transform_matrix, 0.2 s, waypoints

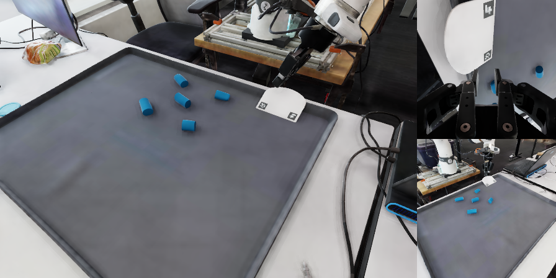R 318 179 80, 35 -40 -84, 92 0 38, 26. Camera 892 379 474, -54 -44 -72, -57 82 -6
matrix: 0.154 0.924 0.350 0.318 0.914 0.001 -0.405 0.179 -0.374 0.383 -0.845 0.080; gripper: 0.026

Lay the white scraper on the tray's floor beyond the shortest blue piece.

matrix: 0.195 0.847 0.495 0.293 0.921 0.015 -0.388 0.187 -0.336 0.531 -0.777 0.085
